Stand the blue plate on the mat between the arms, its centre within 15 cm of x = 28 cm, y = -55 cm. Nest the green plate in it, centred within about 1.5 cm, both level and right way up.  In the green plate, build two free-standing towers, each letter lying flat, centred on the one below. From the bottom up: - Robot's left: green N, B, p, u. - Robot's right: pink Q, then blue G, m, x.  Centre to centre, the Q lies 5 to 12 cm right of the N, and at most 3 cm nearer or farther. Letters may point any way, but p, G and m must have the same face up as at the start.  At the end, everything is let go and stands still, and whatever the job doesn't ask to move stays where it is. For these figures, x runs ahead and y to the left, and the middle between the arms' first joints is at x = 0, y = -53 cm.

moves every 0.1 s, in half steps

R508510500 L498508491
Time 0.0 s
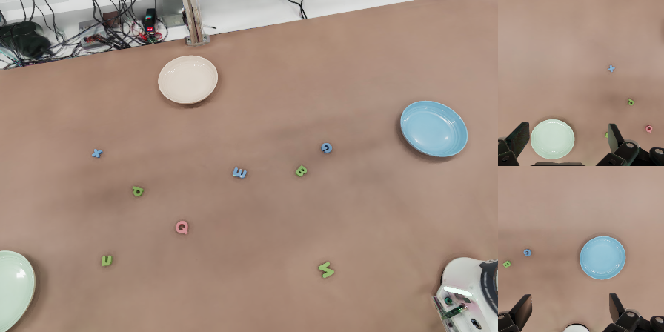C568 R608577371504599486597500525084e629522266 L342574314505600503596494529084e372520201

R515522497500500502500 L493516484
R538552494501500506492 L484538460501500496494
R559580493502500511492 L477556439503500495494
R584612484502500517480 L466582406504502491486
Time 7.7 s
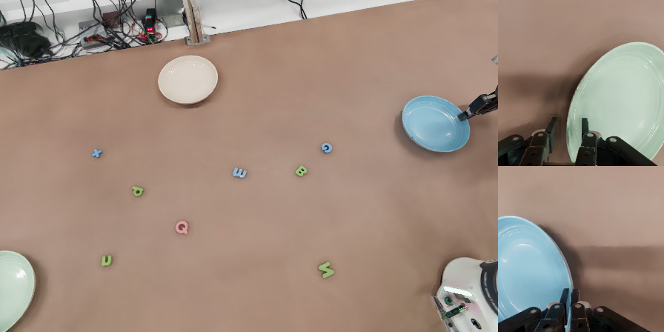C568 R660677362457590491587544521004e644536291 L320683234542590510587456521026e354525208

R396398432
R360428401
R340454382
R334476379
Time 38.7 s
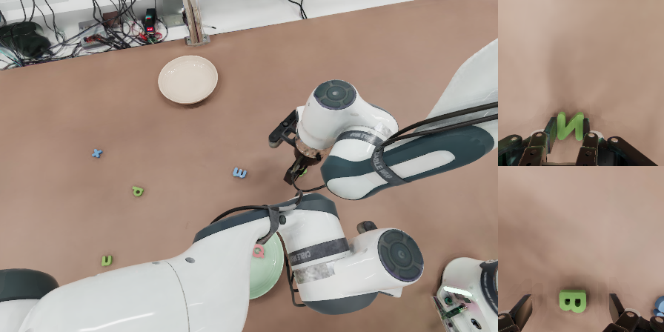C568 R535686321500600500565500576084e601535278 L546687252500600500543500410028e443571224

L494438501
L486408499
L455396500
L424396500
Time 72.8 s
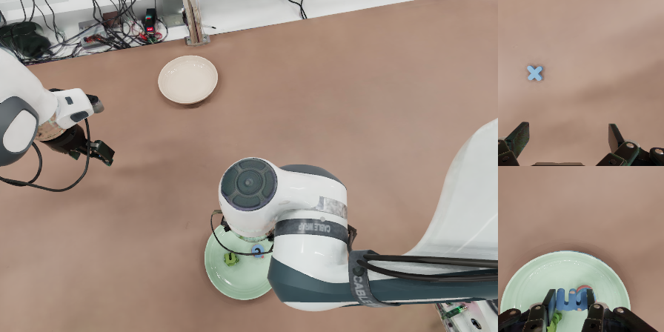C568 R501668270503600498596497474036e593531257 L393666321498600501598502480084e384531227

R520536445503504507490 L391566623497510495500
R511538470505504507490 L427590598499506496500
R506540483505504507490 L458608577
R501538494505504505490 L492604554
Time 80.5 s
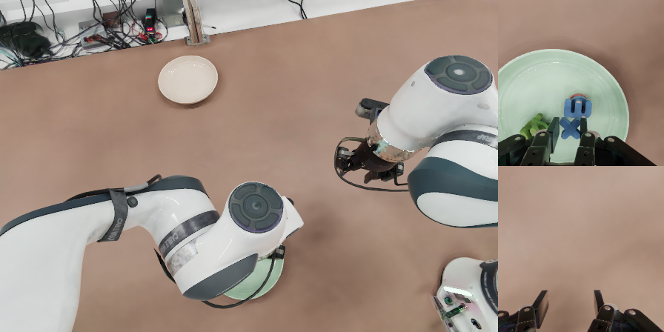C568 R561656305500600500596500472052e633518242 L500673262500600497597500476023e418537217

L522526519506500499490
L522522519506498499490
L520520519506498499490
L520518519506498499490
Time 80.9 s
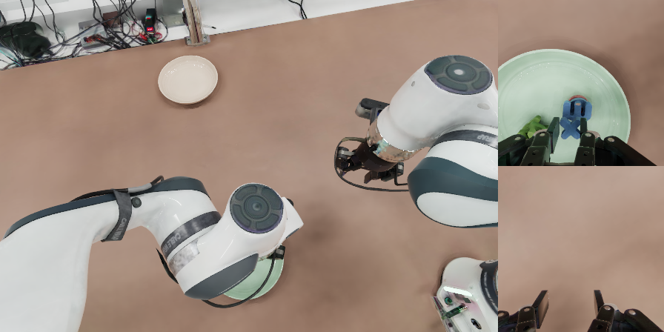C568 R561656305500600500596500472052e633518242 L500675262500600497597500476023e419538217

L520516519506500499490
L520514519506500499490
L520512519506500499490
L519512515
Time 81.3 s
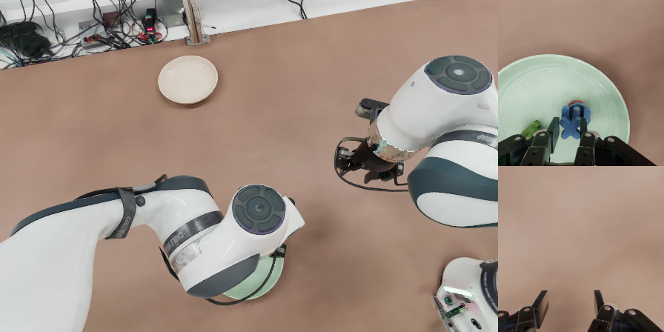C568 R561656305500600500596500472052e633518242 L501675264500600499597500476023e419539218

L514510509
L510506502
hold
hold
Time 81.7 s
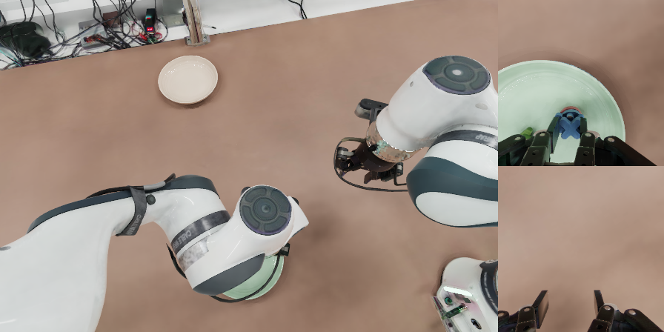C568 R561656305500600500596500472052e632518243 L503677264500600500597500476023e421540219

L496494499
L494494501
L494496501
L494496501
L494496501
L494496499
L494496499
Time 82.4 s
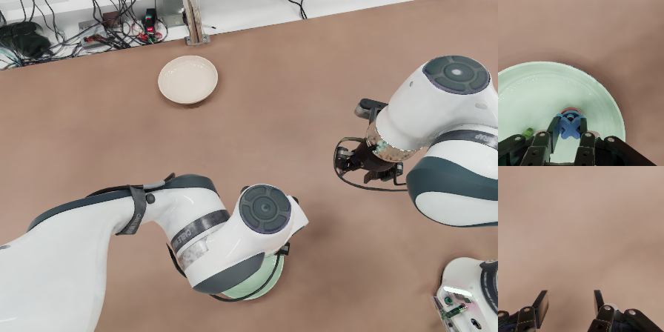C568 R561656305500600500596500472052e632518243 L503677265500600500597500477023e421540219

L497496497
L497496497
L497496497
L495498497
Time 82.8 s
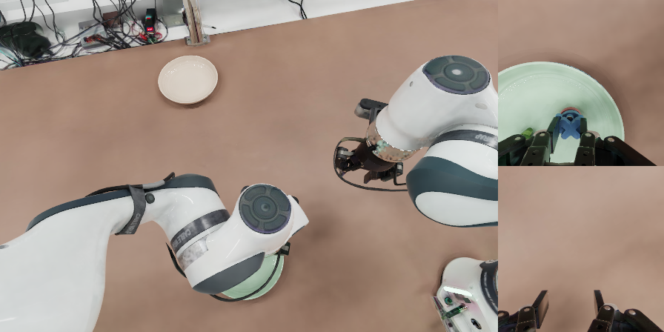C568 R561656305500600500596500472052e632518243 L504677265500600500597500477023e420540219

L495498497
L495500497
L495500497
L497500497
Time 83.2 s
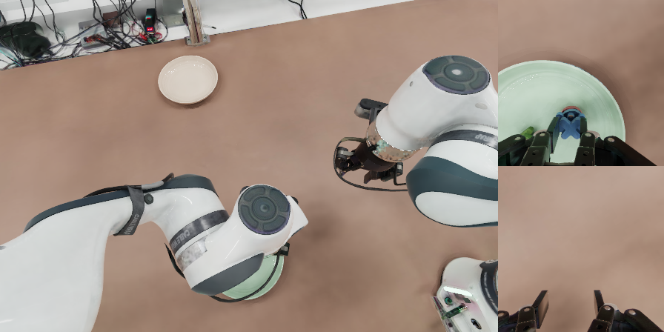C568 R561656305500600500596500472052e632518243 L503676264500600500597500477023e420540219

hold
hold
hold
hold
L500500500500500500517
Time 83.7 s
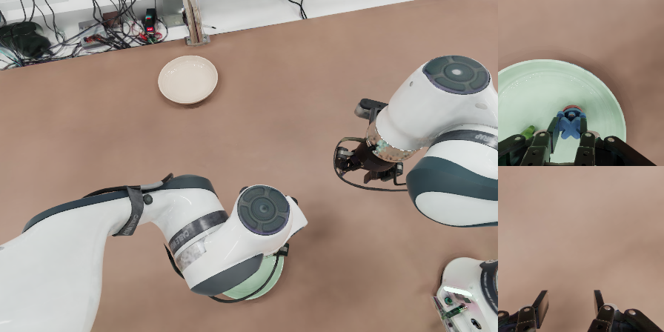C568 R561656305500600500596500472052e632518243 L503676264500600500597500477023e420540219

L500500500500500500517
L500488500500500500517
L500476500500500500508
L486450497
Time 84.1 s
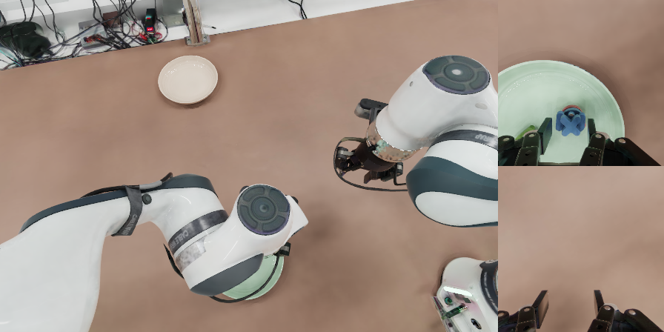C568 R561656305500600500596500472052e632518243 L503675264500600500597500477039e419539218

L473428492
L436424482
L404426470
L364442457
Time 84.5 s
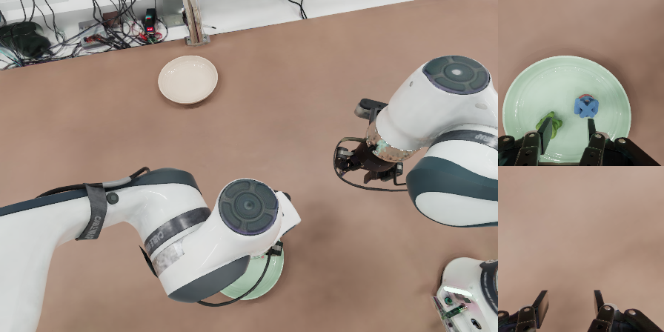C568 R561656305500600500596500472052e632518243 L495665264499600501597501476039e412532213

L338456445
L325466441
L325468439497498495500
L346470445499498494500
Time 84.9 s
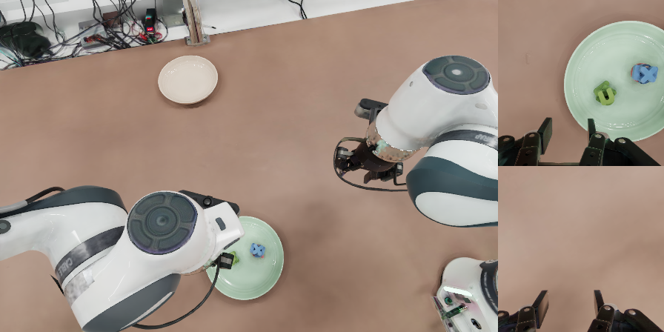C568 R561656305500600500596500472052e632518243 L469661257496600500597503476039e397523202

L367470454500498492500
L407474467500498492500
L439478478500498490500
L476484488500498492500
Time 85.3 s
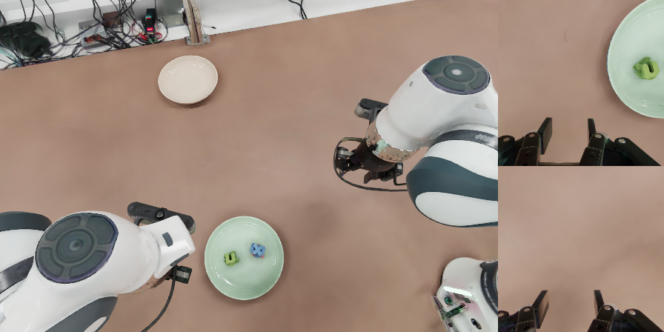C568 R561656305500600500596500472052e632518243 L452658251496600500597504476039e386519191

L499490496500498492500
L512494501500500492500
L518496504498500491500
L518494504498500491500
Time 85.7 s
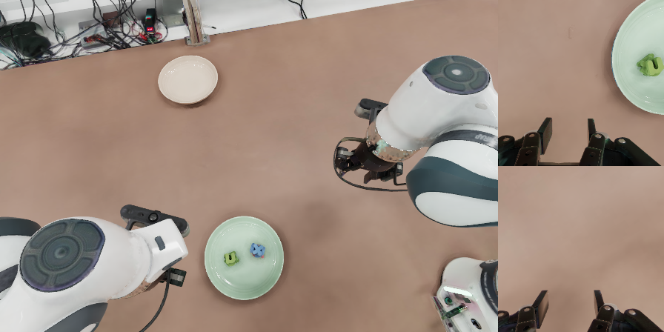C568 R561656305500600500596500472052e632518243 L451658250497600501597503476039e384519189

L518494504498498491500
L513496505499498494500
L509496504
L508498502
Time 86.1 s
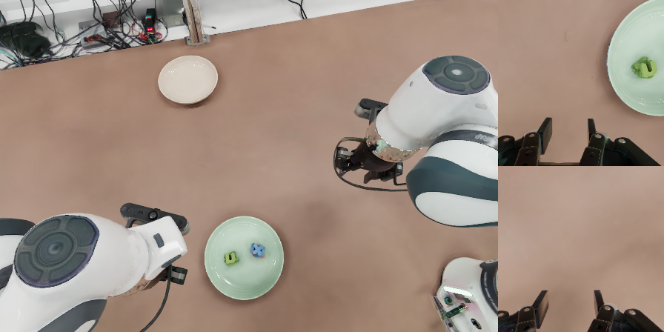C568 R561656305500600500596500472052e632518243 L452657251500600500597500477039e384519189

L506498499
L506498499
L504498499
L504498499
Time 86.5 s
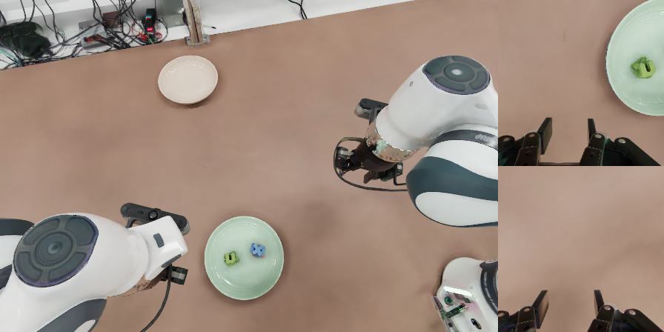C568 R561656305500600500596500472052e632518243 L453657251500600500597500477039e384519189

hold
hold
hold
hold
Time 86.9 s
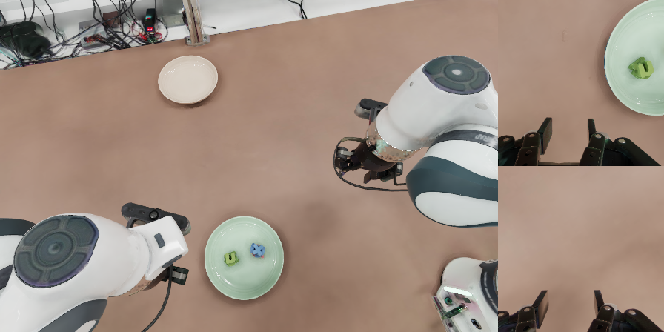C568 R561656305500600500596500471052e632518243 L453657251500600500597500477039e384519189

hold
hold
hold
hold
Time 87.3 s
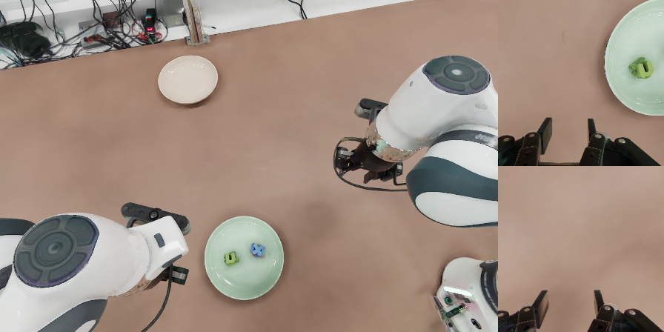C568 R561656305500600500596500471052e632518243 L453657251500600500597500477039e384519189

hold
hold
hold
hold
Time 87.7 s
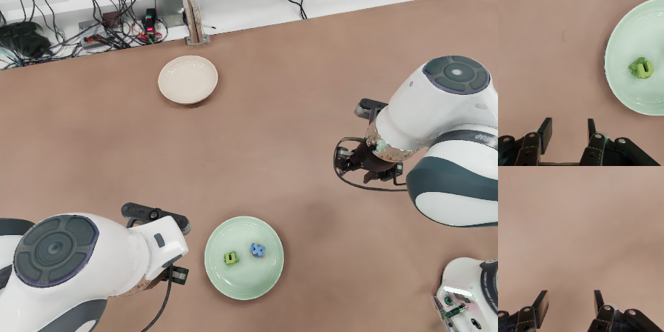C568 R561656305500600500596500471052e632518243 L453657251500600500597500477039e384519189

hold
hold
hold
hold
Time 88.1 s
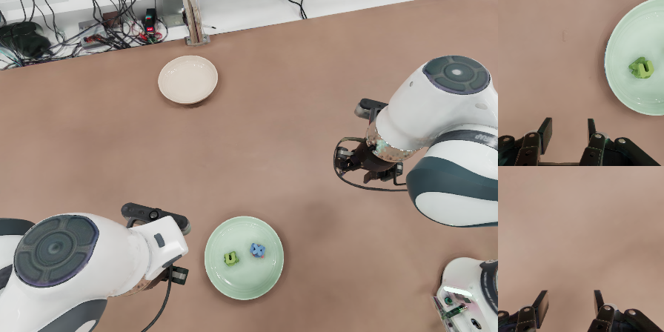C568 R561656305500600500596500471052e632518243 L453657251500600500597500477039e384519189

done
